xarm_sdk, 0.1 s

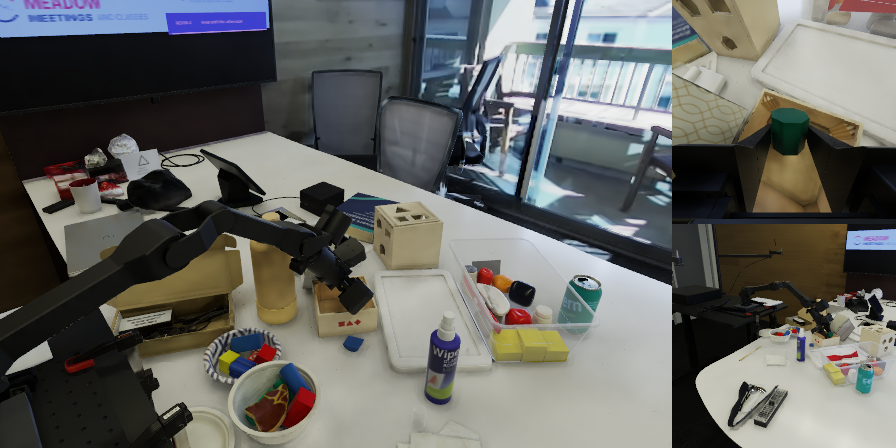R 663 44 70, 63 2 -78, -16 -98 -15, 36. Camera 126 -509 638, 59 66 -46, 74 -67 -1
arm.set_servo_cartesian([662.8, 44.0, 70.1, -168.9, -37.8, -16.0])
arm.set_gripper_position(360)

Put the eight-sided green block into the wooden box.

arm.set_servo_cartesian([663.4, 45.0, 56.6, -168.7, -38.1, -15.7])
arm.set_gripper_position(303)
